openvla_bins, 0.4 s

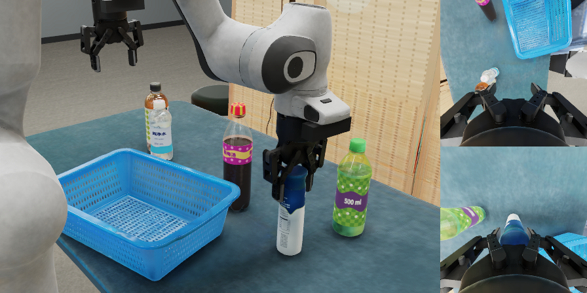R 134 78 915, -1 92 40, -80 23 -55, 62. L -244 -188 1151, 1 92 39, -79 25 -57, 83. Camera 569, 0 -92 -40

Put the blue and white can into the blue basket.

128 121 125 128 128 129 19 147 121 169 129 128 127 190
